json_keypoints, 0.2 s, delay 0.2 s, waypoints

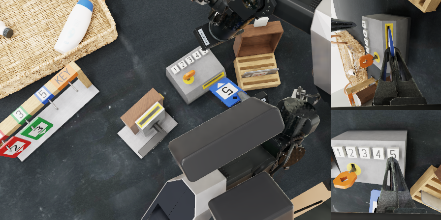R 423 -167 102, 14 21 -97, -1 -98 -22, 0. L 271 -169 105, 81 -11 -57, -58 -5 -81, 4. Camera 199 76 817, 18 -10 -98, -49 -87 0
{"right": {"points": [406.6, -192.5, 217.8, 423.0, -157.2, 103.9, 422.9, -176.7, 99.6]}, "left": {"points": [173.6, -155.9, 173.6, 264.5, -169.2, 95.5, 278.2, -167.9, 114.9]}}

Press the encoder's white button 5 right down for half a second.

{"right": {"points": [407.8, -192.9, 217.6, 423.4, -157.3, 103.6, 423.3, -176.8, 99.3]}, "left": {"points": [172.4, -149.1, 178.4, 262.2, -166.9, 100.1, 274.3, -163.1, 115.7]}}
